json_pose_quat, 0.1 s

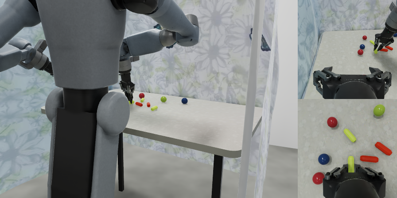R 478 97 18, 28 0 -96, -38 -92 -11, 17. L 304 319 134, 78 -24 -57, -28 -96 2, 103. Camera -705 -553 350, 89 40 -23, 41 -91 0
{"right": {"position": [0.478, 0.097, 0.018], "rotation": [0.031, -0.970, 0.199, -0.139], "gripper": 0.017}, "left": {"position": [0.304, 0.319, 0.134], "rotation": [0.075, 0.878, -0.122, 0.457], "gripper": 0.103}}

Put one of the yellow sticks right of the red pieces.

{"right": {"position": [0.480, 0.094, 0.045], "gripper": 0.006}}
